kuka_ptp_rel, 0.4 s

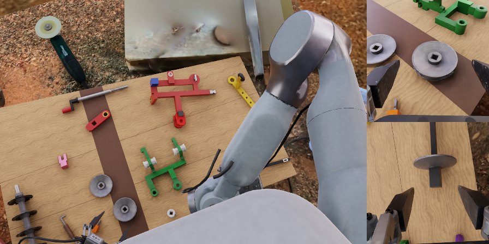R joints 16 70 -110 126 -55 45 -78, 205 -186 214, 20 -34 -92, -96 11 -25, 56. L joints 82 -20 28 -101 -28 -28 -9, 213 177 174, 58 -64 -50, -74 -67 1, 85. Camera 101 9 1213, 30 -11 -95, -35 -94 0

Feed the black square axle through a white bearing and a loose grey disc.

R: PTP_REL {A1 0.26, A2 3.57, A3 -4.25, A4 -4.68, A5 -3.57, A6 -1.94, A7 6.97}
R: GRIP(30.7)
L: PTP_REL {A1 -3.65, A2 -5.87, A3 -0.10, A4 5.19, A5 1.63, A6 2.40, A7 3.90}
L: GRIP(85.6)
